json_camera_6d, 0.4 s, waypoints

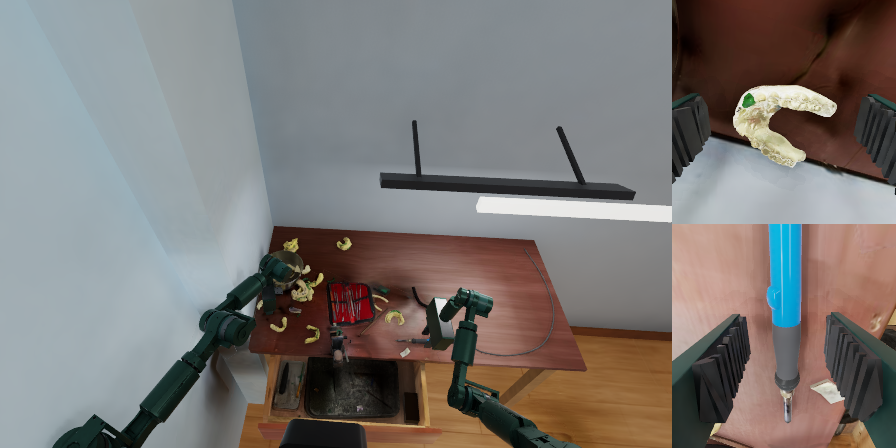R 330 416 1288, -16 67 73, -2 73 -68, 42. L -265 303 1384, -13 61 78, 21 79 -58, 80. Camera 1253, 1 -68 -73
{"right": {"position": [0.330, 0.416, 1.288], "rotation": [0.986, 0.124, 0.108, -0.017, 0.733, -0.680], "gripper": 0.042}, "left": {"position": [-0.265, 0.303, 1.384], "rotation": [0.969, -0.088, 0.232, 0.211, 0.787, -0.580], "gripper": 0.080}}

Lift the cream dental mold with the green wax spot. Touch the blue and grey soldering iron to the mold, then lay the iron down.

{"right": {"position": [0.327, 0.422, 1.296], "rotation": [0.986, 0.114, 0.118, -0.004, 0.736, -0.677], "gripper": 0.033}, "left": {"position": [-0.267, 0.307, 1.391], "rotation": [0.967, -0.081, 0.241, 0.212, 0.781, -0.587], "gripper": 0.075}}
